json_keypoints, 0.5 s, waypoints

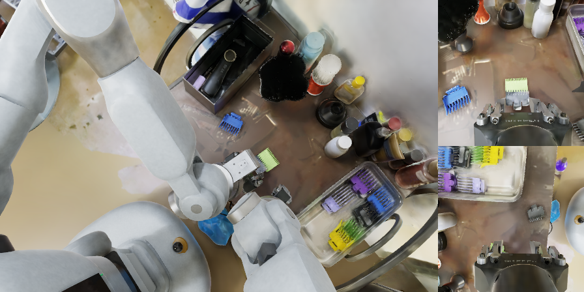R 424 -35 98, 23 9 -97, -97 -9 -24, 51. L 455 47 41, 50 -2 -87, -5 -100 0, 43. Camera 306 -6 962, 11 15 -98, 82 -57 0
{"right": {"points": [396.6, -45.8, 214.3, 458.7, -31.9, 106.6, 390.3, -38.2, 89.6]}, "left": {"points": [394.9, 49.5, 145.4, 453.1, 15.7, 41.2, 456.0, 78.6, 41.4]}}

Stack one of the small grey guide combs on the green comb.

{"right": {"points": [392.5, -62.7, 204.1, 446.2, -47.8, 92.3, 379.4, -61.6, 79.9]}, "left": {"points": [395.2, 42.9, 142.5, 455.8, 17.5, 38.9, 455.5, 68.2, 38.7]}}
